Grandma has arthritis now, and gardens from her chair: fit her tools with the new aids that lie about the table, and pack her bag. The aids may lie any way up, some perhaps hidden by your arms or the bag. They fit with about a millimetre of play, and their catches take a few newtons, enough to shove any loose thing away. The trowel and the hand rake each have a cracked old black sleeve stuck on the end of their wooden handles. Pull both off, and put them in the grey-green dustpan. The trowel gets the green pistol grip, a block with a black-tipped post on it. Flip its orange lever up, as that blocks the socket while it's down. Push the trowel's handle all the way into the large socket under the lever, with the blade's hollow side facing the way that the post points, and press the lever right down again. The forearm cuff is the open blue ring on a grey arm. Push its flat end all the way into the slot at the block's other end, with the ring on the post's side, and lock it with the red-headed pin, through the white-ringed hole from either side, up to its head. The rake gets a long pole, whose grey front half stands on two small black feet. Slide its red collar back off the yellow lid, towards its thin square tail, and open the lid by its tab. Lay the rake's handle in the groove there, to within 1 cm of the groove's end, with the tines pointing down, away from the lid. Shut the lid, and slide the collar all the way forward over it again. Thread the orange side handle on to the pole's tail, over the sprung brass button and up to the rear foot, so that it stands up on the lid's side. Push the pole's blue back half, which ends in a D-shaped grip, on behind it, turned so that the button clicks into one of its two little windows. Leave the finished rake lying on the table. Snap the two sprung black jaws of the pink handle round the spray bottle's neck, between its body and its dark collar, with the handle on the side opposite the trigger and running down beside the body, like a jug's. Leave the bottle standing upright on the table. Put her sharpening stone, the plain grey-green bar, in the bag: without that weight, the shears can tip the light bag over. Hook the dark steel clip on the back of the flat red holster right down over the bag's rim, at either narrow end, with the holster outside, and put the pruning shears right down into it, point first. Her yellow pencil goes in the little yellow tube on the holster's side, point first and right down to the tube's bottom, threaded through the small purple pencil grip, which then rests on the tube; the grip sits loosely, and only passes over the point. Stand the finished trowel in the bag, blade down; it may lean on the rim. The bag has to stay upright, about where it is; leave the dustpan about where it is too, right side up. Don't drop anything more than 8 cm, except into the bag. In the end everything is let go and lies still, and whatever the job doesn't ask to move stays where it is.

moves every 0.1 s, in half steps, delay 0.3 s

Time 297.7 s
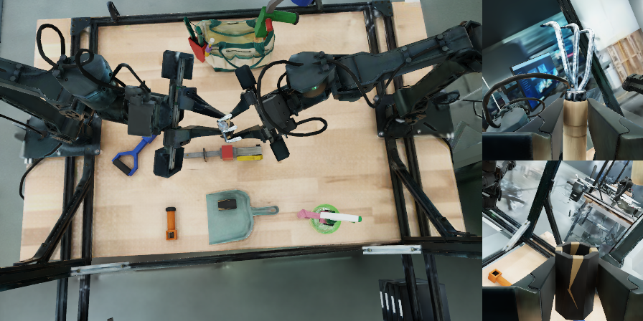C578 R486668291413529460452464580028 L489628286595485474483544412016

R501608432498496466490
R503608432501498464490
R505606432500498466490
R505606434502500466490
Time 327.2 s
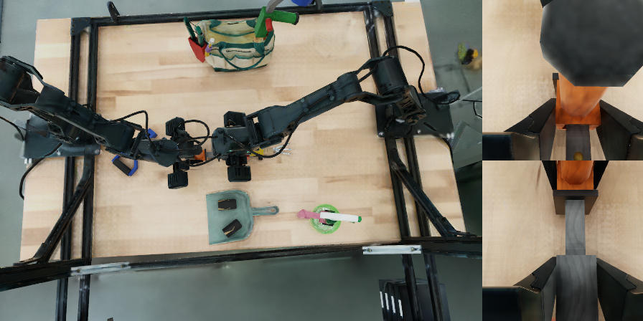C578 R480745304452588495492502600026 L467746302572569506510498401026

hold
hold
hold
hold
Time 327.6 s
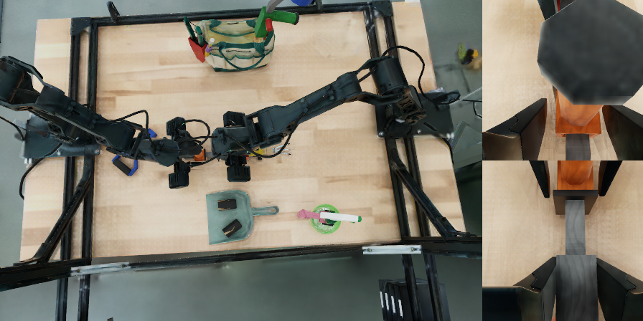C578 R479744304451587495492502600026 L468745302572569506510498401040

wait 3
L486490499
L474476498
L440462498493494508500
L412450500487486515500
L387466508474462532500
L375486515464442548500
L370492519468426550500
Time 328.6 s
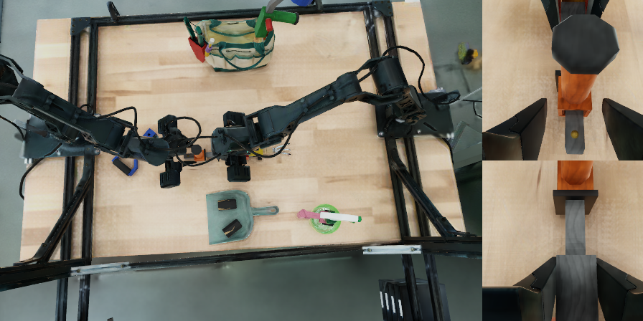C578 R479744304451587495492502600026 L457738302569572506514495401040

L370492521476420548500
L390492520489430537500
L410492518498440530500
L453496509501468516500
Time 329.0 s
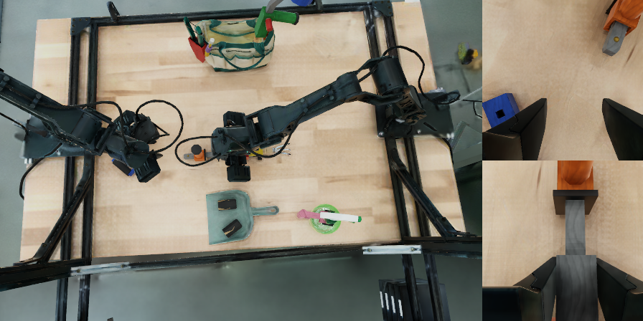C578 R479744304451587495492502600026 L436735305542590514554488417040

L486498503500490504500
hold
hold
hold
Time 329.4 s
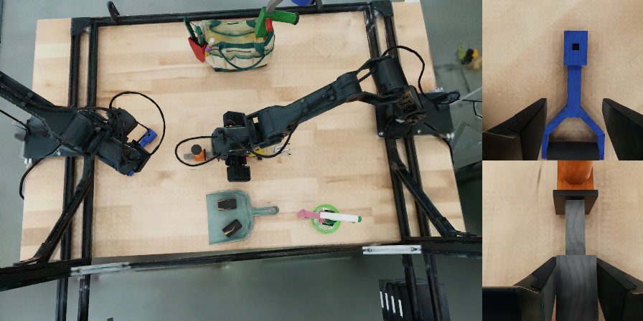C578 R479744304451587495492502600026 L422733309520595523580497441040

hold
L502518504
L505534508
L509548511502498500500
L511556513
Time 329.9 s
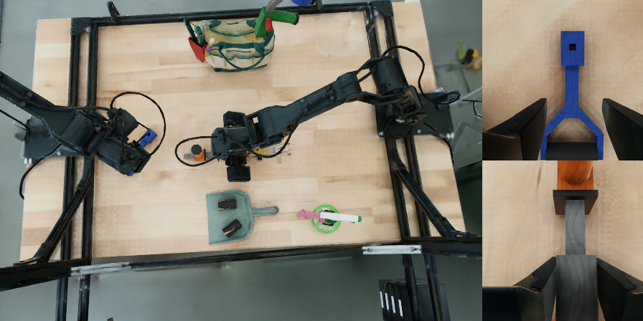C578 R479744304451587495492502600026 L422734309521595523580497440040

L511552513
L509546511
L506530506
L504520504
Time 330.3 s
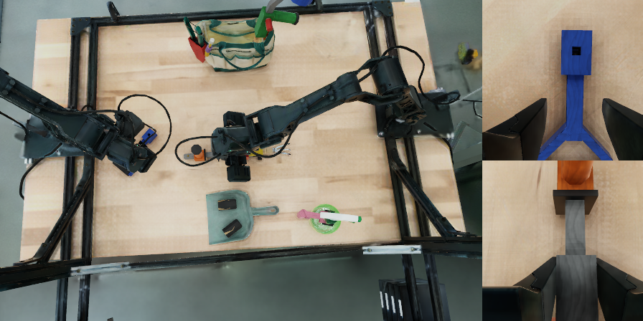C578 R479744304451587495492502600026 L424743311520595523581497441040

L502508502500500500460
L500502500500500500460
L500500500500502500473
L500500502500500500487
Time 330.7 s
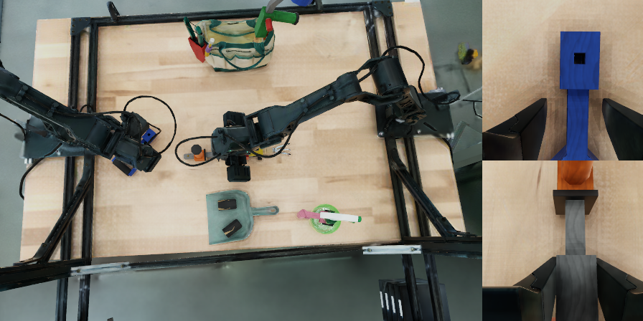C578 R479744304451587495492502600026 L425749312520595523581497441034

L500500502500500500487
L500500500500500500487
L500476500
L500454500
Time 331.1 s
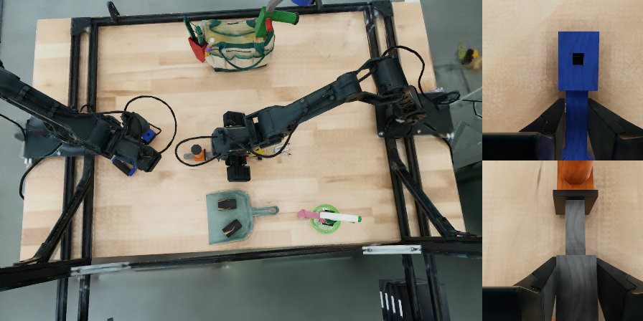C578 R479744304451587495492502600026 L425749312520595523581497441014

L500428500
L498414502
L500444500
L498482500
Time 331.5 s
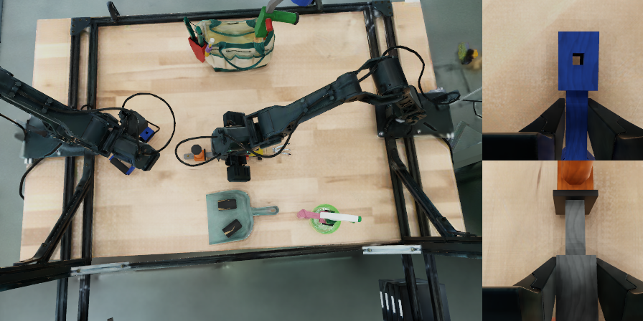C578 R479744304451587495492502600026 L425741312520595523581497441014

hold
hold
hold
L523514488500532502490
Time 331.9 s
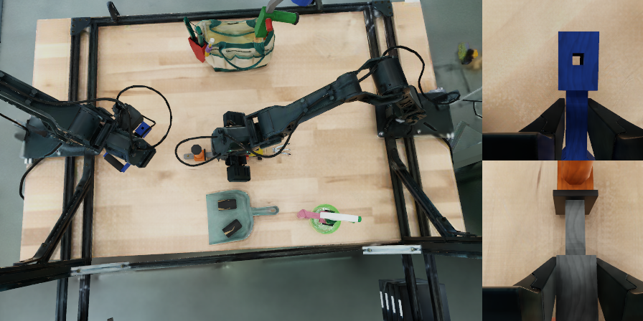C578 R479744304451587495492502600026 L425734312520595523580497441014

L544530473498564506490
L555538464498580504490
L553538462500578502490
L551536462502578498490
L551536462502578496490
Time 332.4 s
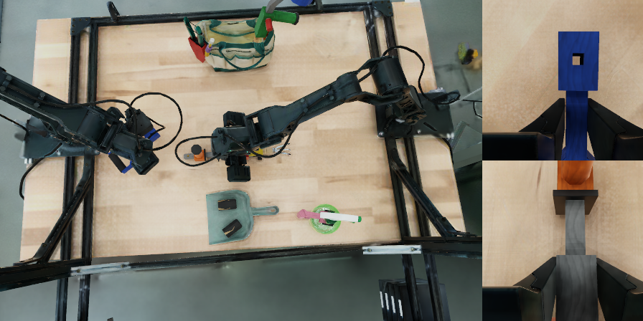C578 R479744304451587495492502600026 L431739307524596513556498417014

L532522476502548498490
L511508493500516500490
hold
hold
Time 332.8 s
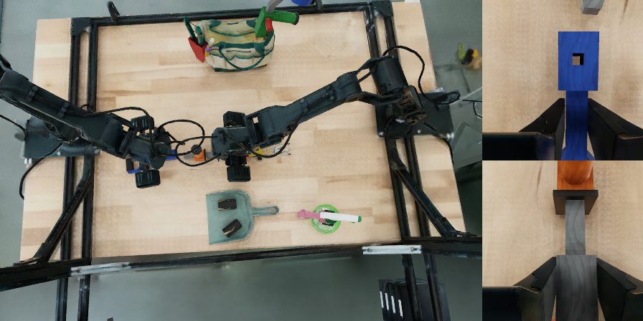C578 R479744304451587495492502600026 L441746299529596500510497400014

hold
hold
L504500498
L512498499500500498490
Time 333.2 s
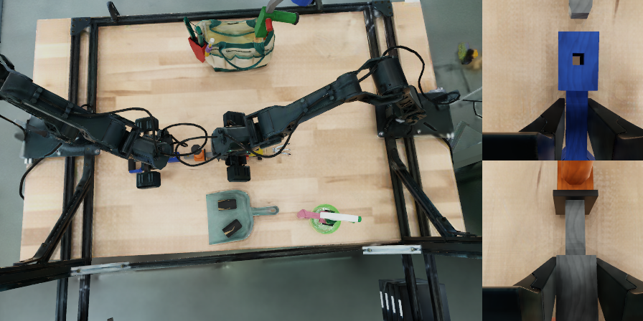C578 R479744304451587495492502600026 L440746300528596501512497401014

L514498499
L518498499
L518498501
L516500503
L524500502
L534498502
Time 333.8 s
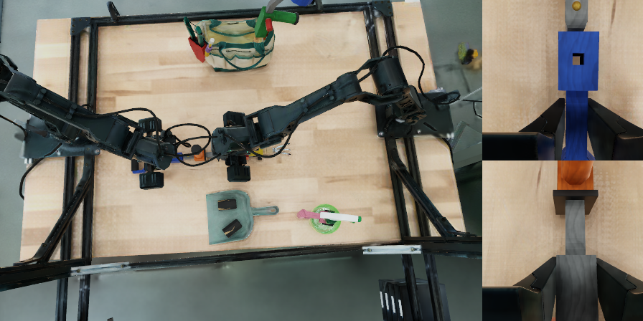C578 R479744304451587495492502600026 L443746300529596501512497401014

L532498502
L526498502
L520500501
L516500503
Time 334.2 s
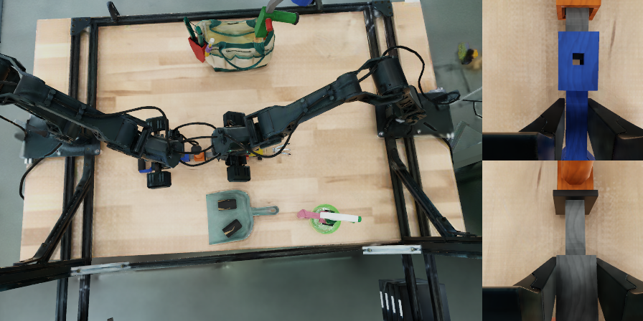C578 R479744304451587495492502600026 L448746300528596501512497401014

L510498501
hold
hold
hold
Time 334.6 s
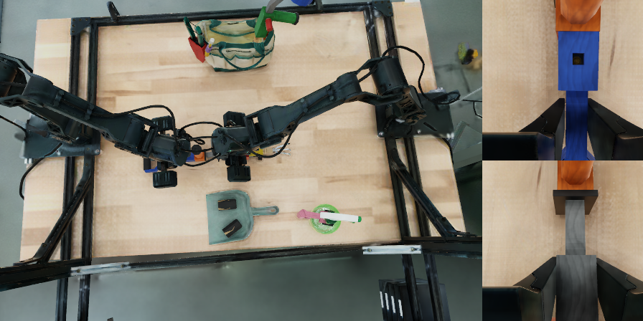C578 R479745304452587495492502600026 L451746300528596501511497401014

L494500500
L486500499
L488500499
L494500500
hold
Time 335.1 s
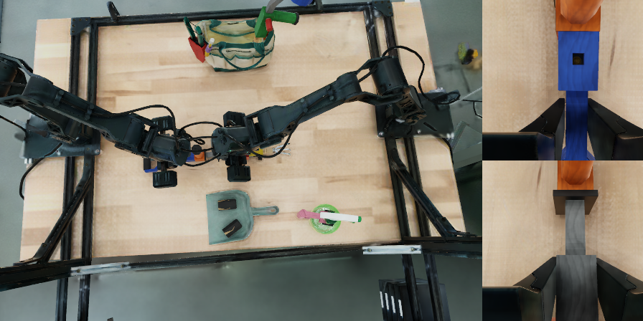C578 R479744304451587495492502600026 L450746300528596501511497401014

hold
L502500500
L506500500
R500502500500500500518 L504500500502500500516
R500500500500500500518 L502500500502500498516
R500498500500500500516 L500500500500500498514
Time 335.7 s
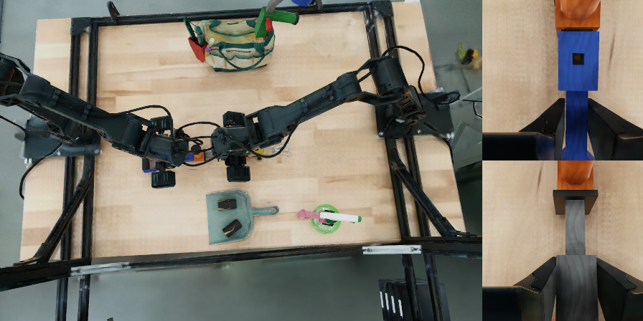C578 R479744304451587495492502600026 L450746300528596501511497401014

hold
hold
hold
hold
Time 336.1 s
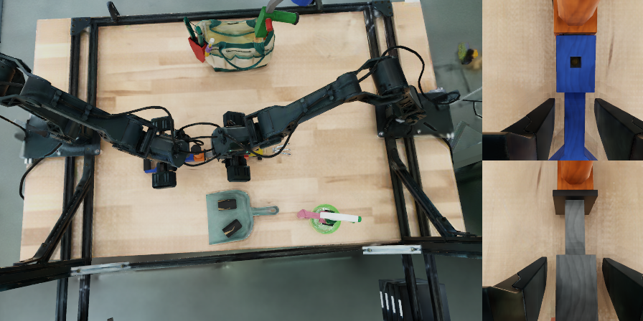C578 R479745304451587495492502600043 L451745300530596501511498401029

R504494500 L498492502
R508488501 L494486502
R522466502 L488460499
R532446502 L484440497
R530432502 L486426497
R522424502 L490422499
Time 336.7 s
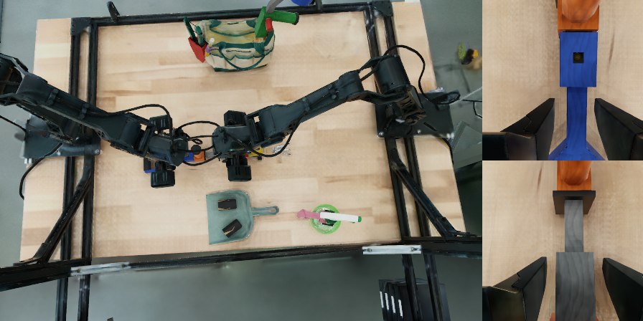C578 R481742304451587495492502600043 L449742300530596501511498401029

R512432501 L496430500
R504442500 L496444500
R500472500 L500468500
R500490500 L500490500
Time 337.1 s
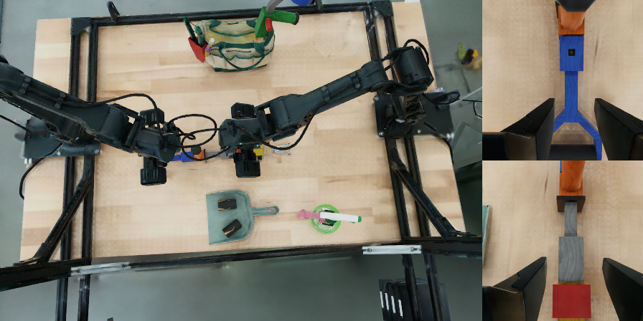C578 R485729305451587495492502600043 L447729300529596501511498401029

hold
hold
hold
hold
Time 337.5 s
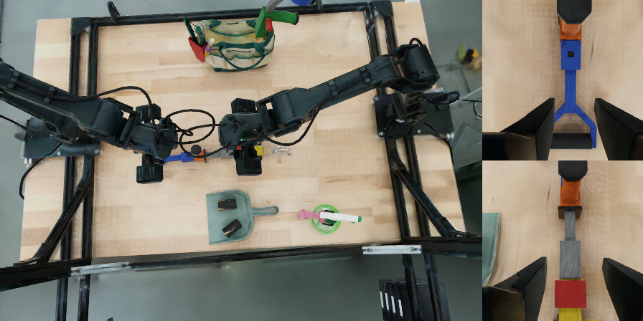C578 R485724305451587495492502600043 L447724300529596501511498401029

hold
hold
hold
hold
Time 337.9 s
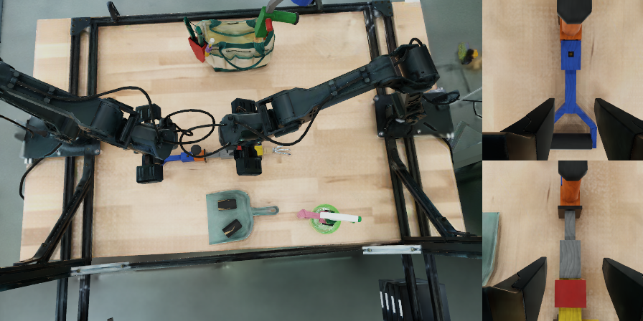C578 R485724305451587495492502600043 L447724300529596501511498401029

hold
hold
hold
hold
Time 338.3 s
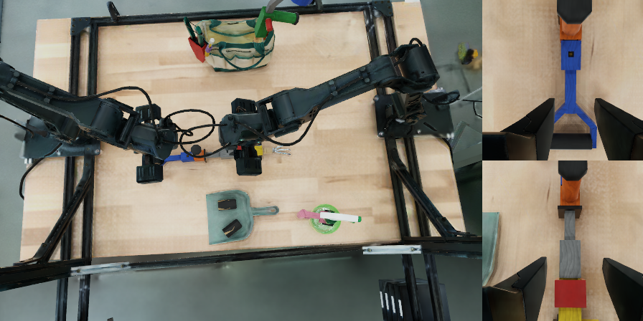C578 R485724305451587495492502600043 L447724300529596501511498401029

hold
hold
hold
hold
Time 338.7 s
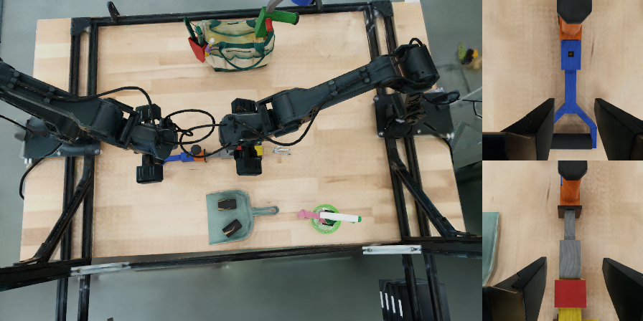C578 R485724305451587495492502600043 L447724300529596501511498401029

done
